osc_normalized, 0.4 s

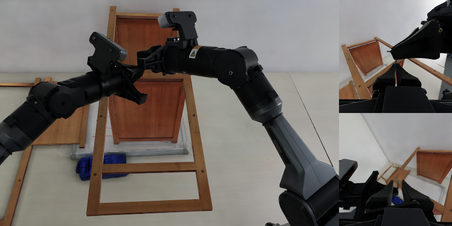R 346 -7 447, 58 68 -45, 59 -73 -34, 20. L 330 10 413, 66 -66 -35, -71 -71 -1, 3. Camera -122 1 860, 59 -10 -80, -6 -99 8

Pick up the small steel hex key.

[0.002, 0.002, 0.000, 0.001, 0.004, 0.002, 1.00, 0.000, 0.000, 0.000, 0.000, 0.000, 0.000, 1.00]
